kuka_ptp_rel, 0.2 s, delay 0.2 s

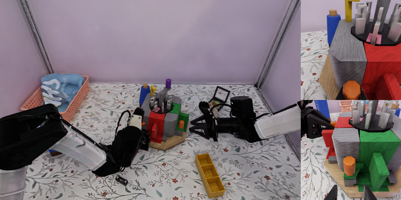R joints 20 106 45 28 -52 -25, 348 -141 102, 26 91 -32, 96 -27 0, 35. L joints -57 116 49 46 -41 -14, 347 53 95, 93 -27 -25, -28 -96 1, 18. Camera -171 12 679, 76 2 -65, 2 -100 0

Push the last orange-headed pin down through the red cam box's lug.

R: PTP_REL {A1 -0.62, A2 -0.40, A3 0.01, A4 -2.12, A5 -0.07, A6 -1.46}
R: GRIP(35.5)
L: PTP_REL {A1 0.03, A2 -0.12, A3 0.01, A4 -0.04, A5 -0.19, A6 0.11}
L: GRIP(16.6)
